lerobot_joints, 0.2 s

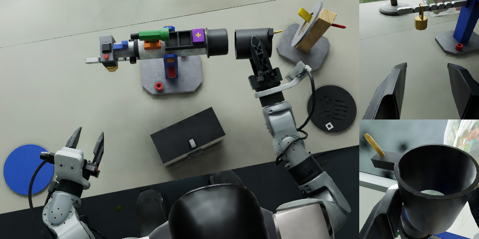R joints -5 -33 15 -15 112 -16 7, 360 -173 156, 97 11 20, 21 -13 -97, 61. L joints 14 16 35 -47 -16 44 -50, 250 192 117, 87 -42 -25, -43 -90 0, 42. Camera 77 42 933, 20 -4 -98, -21 -98 0
{"right_j1.pos": -5.4, "right_j2.pos": -33.2, "right_j3.pos": 15.3, "right_j4.pos": -15.4, "right_j5.pos": 112.0, "right_j6.pos": -16.3, "right_j7.pos": 6.7, "right_grip.pos": 74, "left_j1.pos": 14.3, "left_j2.pos": 16.4, "left_j3.pos": 35.4, "left_j4.pos": -46.5, "left_j5.pos": -16.5, "left_j6.pos": 44.3, "left_j7.pos": -50.0, "left_grip.pos": 50}

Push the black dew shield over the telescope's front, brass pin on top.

{"right_j1.pos": -7.7, "right_j2.pos": -28.8, "right_j3.pos": 10.6, "right_j4.pos": -12.8, "right_j5.pos": 112.4, "right_j6.pos": -8.3, "right_j7.pos": 7.5, "right_grip.pos": 24, "left_j1.pos": 14.3, "left_j2.pos": 16.4, "left_j3.pos": 35.4, "left_j4.pos": -46.5, "left_j5.pos": -16.5, "left_j6.pos": 44.3, "left_j7.pos": -49.9, "left_grip.pos": 51}
